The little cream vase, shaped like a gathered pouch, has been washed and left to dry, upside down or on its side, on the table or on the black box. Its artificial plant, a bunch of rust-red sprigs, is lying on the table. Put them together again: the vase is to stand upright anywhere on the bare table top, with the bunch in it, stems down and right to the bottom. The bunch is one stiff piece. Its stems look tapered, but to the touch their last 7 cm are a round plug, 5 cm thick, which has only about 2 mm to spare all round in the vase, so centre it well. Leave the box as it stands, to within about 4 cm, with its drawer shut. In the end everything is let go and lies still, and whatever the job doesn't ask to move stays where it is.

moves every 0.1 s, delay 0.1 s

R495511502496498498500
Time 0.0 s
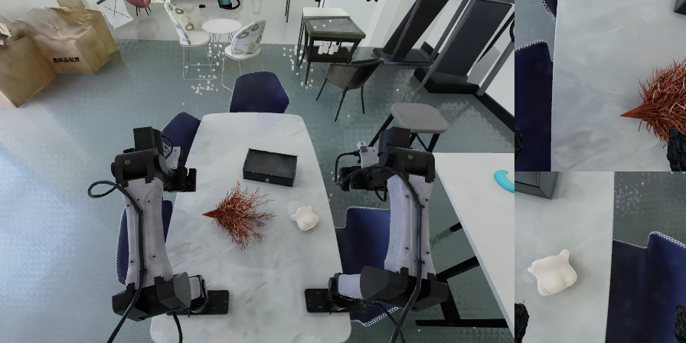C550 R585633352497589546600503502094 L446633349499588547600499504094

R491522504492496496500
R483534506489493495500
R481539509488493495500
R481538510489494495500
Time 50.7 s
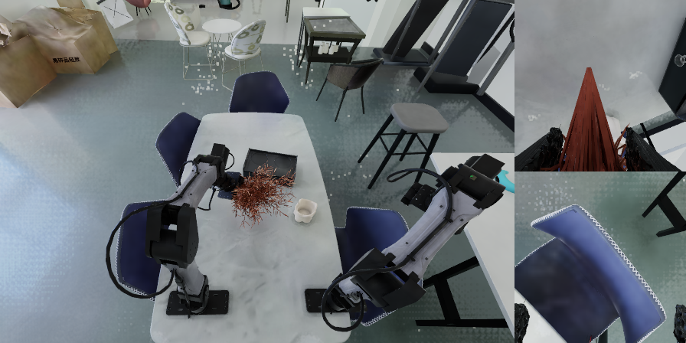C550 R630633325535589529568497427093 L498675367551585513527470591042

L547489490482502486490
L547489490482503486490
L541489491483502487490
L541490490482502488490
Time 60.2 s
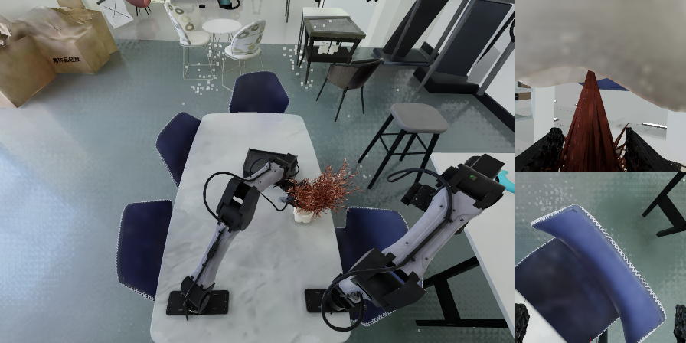C550 R630633325535589529568497427093 L564680357580536452552501586042

L494517506495499491490
L495515506495499490490
L496514506496499490490
L497513505497499492490
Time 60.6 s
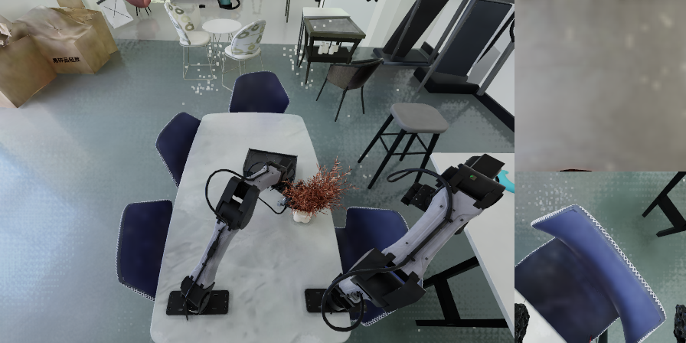C550 R630633325535589529568497427093 L563684357583527450551502586042

L498510505498499494490
L498507504499499497490
L498505504
L497505503
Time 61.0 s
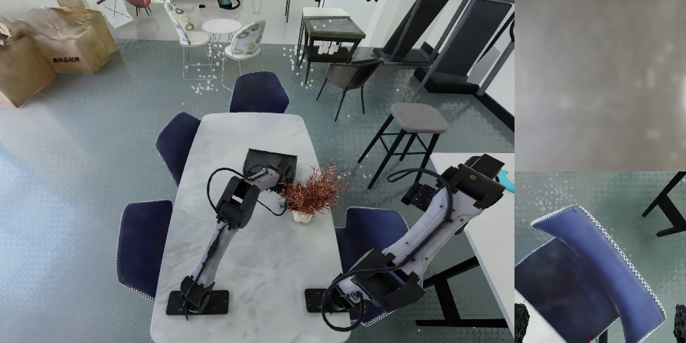C550 R630633325535589529568497427093 L563685358584523450551501586042

L497505503
L497505503
L497505503
L497505503
L497505503
L497505503
L498505503
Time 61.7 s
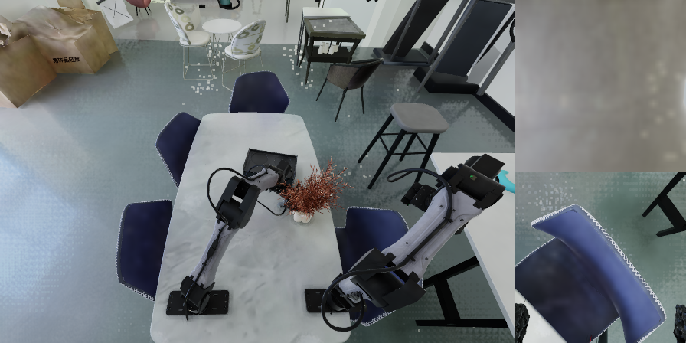C550 R630633325535589529568497427093 L563685358584522450551500586042

L499504502
L499503501
L499503501
L499503501
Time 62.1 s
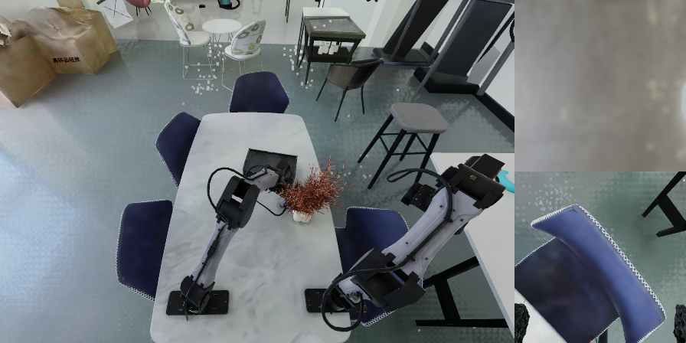C550 R630633325535589529568497427093 L563686358584522451551500586042

L499502501
L499502501
L499502501
L499503501
L499502501
L499503501
L499502501
L499502501500500500540
L499503501500500500540
L499503501500500500540
L500502500500500500516
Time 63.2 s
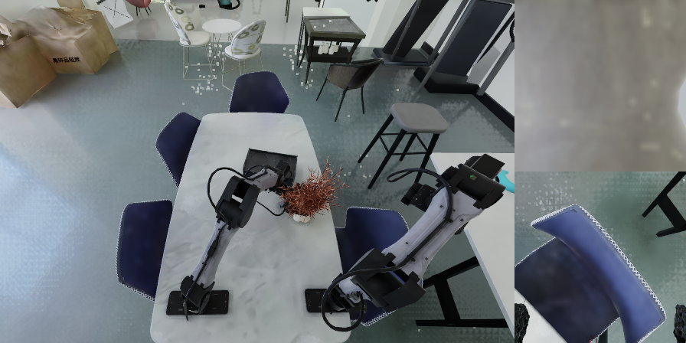C550 R630633325535589529568497427093 L562686359584522451550501586084

L501501499501501500510
hold
hold
hold
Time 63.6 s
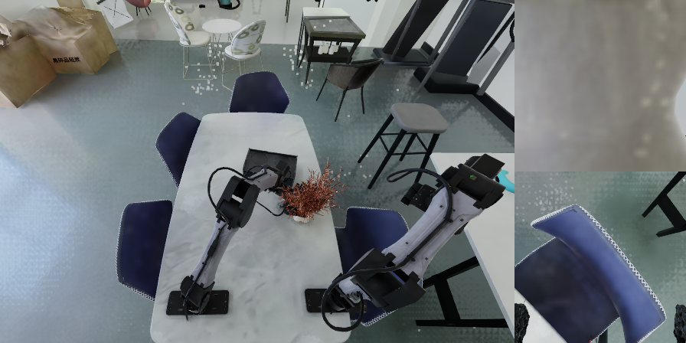C550 R630633325535589529568497427093 L562687359584521451550501586093

L501498499
L494497502500500501500
L488496504500499501500
L483496509500497501500
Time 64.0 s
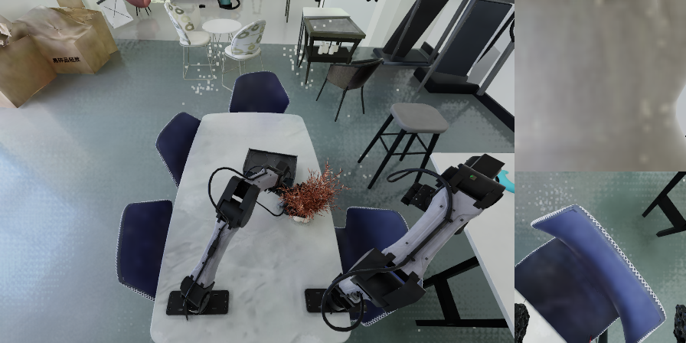C550 R630633325535589529568497427093 L561687359584521450551501586093

L481495512501497500500
L482493518503495499500
L485492522504494498500
L478489524503491499500
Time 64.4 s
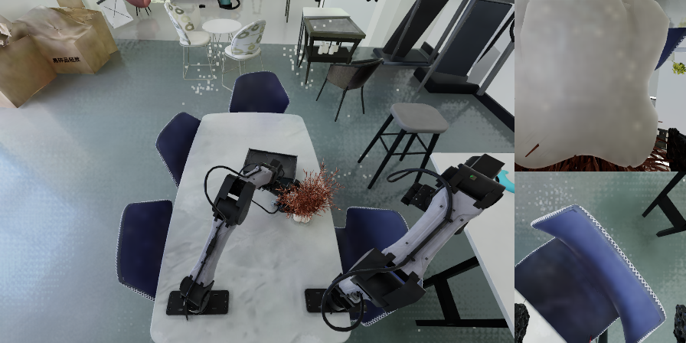C550 R630633325535589529568497427093 L555687364587522455546500589093

L472488524503490499500
L476486516502491500500
L475484515502492501500
L478483512503493502500
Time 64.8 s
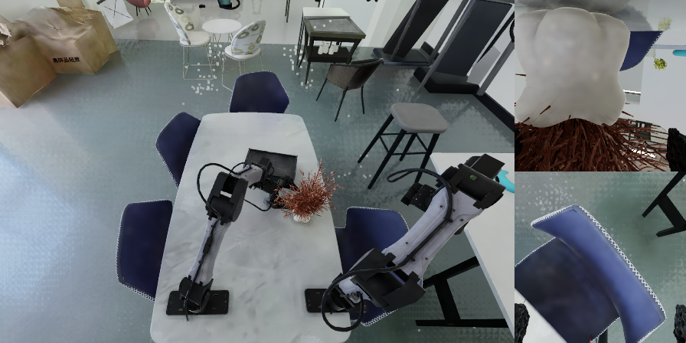C550 R630633325535589529568497427093 L547687370591519463538501593093

L479483510503493502500
L480482508503493502500
L487482506504495502500
L490482506505496502500
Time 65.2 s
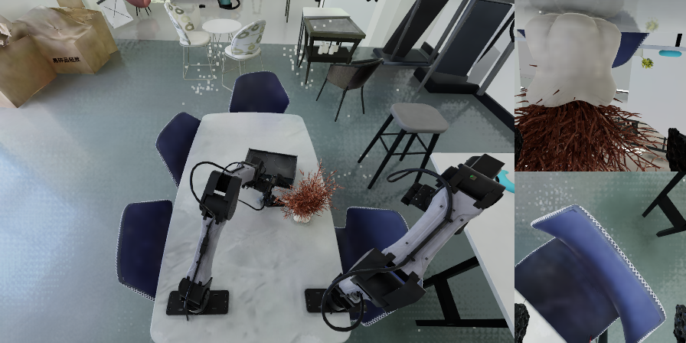C550 R630633325535589529568497427093 L541687373593519468532504595093

L492482504506497502500
L491482504505497502500
L489482504505497502500
L489482504505496502500
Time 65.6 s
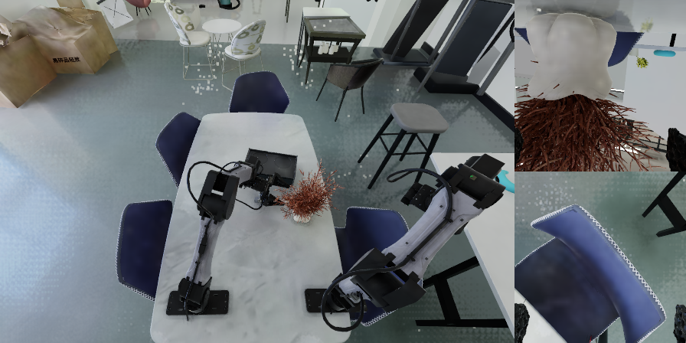C550 R630633325535589529568497427093 L539686374594519470530504595093

L489482503505497502500
L491482502505497502500
L495482502506498502500
L497483500505499502500
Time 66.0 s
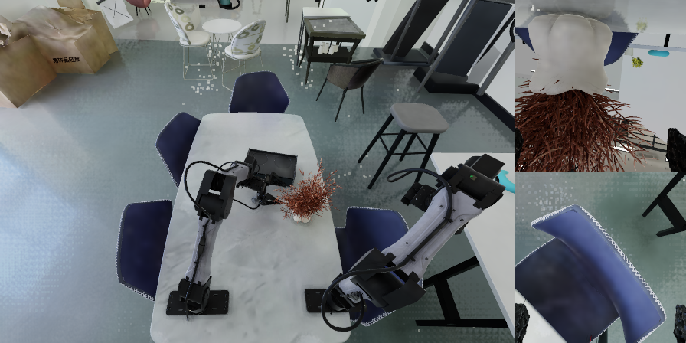C550 R630633325535589529568497427093 L536686375594519472527505596093

L498483500506499502500
L498483500506499502500
L498483500505499502500
L498483500506499502500
L498483500506499502500
L498483500506499502500
L498484500506499502500
L498483500506499502500
L498485500505499502500
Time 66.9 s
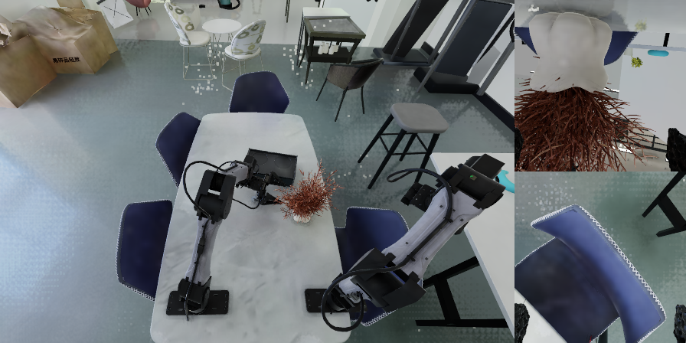C550 R630633325535589529568497427093 L536685375594519473527503596093

L499489500504499502500
L499492500504499502500
L499492500503499502500
L499491501504499502500
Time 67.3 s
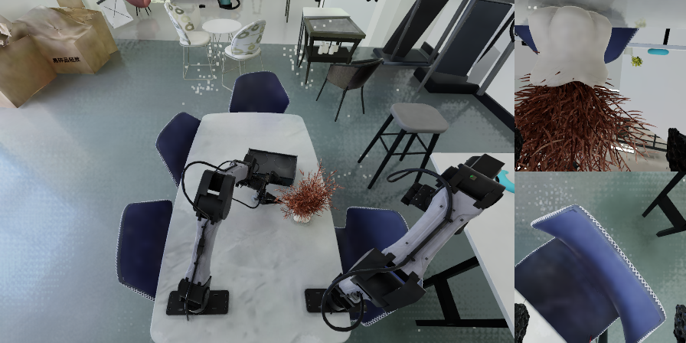C550 R630633325535589529568497427093 L536684375594519473527503596093

L499490501504499502500
L499490501504499502500
L499490501504499502500
L499490501504499502500
L499490501504499502500
L499490501504499501500
L499494501
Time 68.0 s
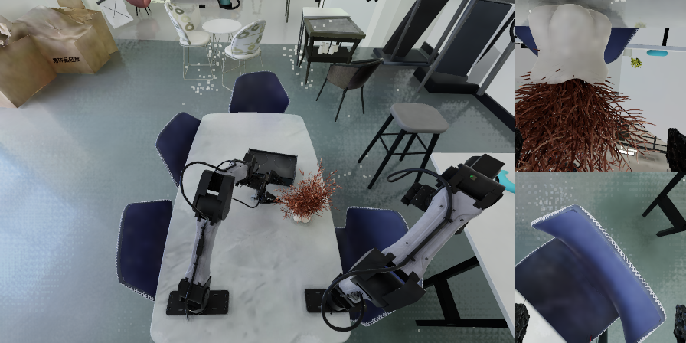C550 R630633325535589529568497427093 L536682375594521474526501596093

hold
L500503501
L500504500
L500503500
